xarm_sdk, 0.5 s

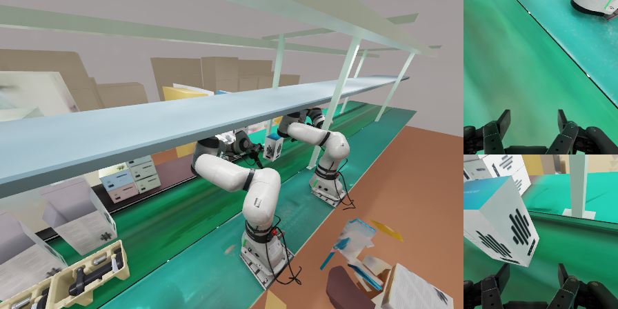R 423 -584 152, 61 48 -63, 43 -87 -25, 70. L 381 -119 67, -43 -39 -82, -80 59 14, 70. Camera -245 678 790, 67 -52 -53, -61 -79 1
right.set_servo_cartesian([423.4, -584.5, 151.6, -158.7, -47.3, 10.6])
right.set_gripper_position(671)
left.set_servo_cartesian([381.0, -119.1, 66.9, 170.5, -34.1, -121.1])
left.set_gripper_position(670)

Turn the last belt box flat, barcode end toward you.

right.set_servo_cartesian([412.2, -576.0, 109.1, -138.1, -23.2, -17.6])
right.set_gripper_position(669)
left.set_servo_cartesian([368.4, -149.0, 44.0, 184.3, -34.5, -118.0])
left.set_gripper_position(669)
